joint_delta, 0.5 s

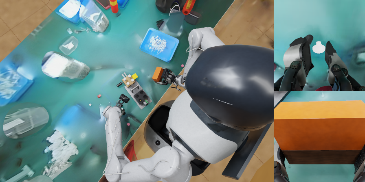R joints -12 -59 -72 -110 48 33 -83, 296 -185 56, 84 25 -49, 28 -96 -1, 113. L joints 47 -47 -23 -85 58 -41 -45, 357 197 15, 2 -26 -97, -100 -10 0, 17. Camera 215 203 1179, 12 -16 -98, -77 -63 1

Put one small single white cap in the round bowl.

R371532537665322459463487 L486504520500495506506491
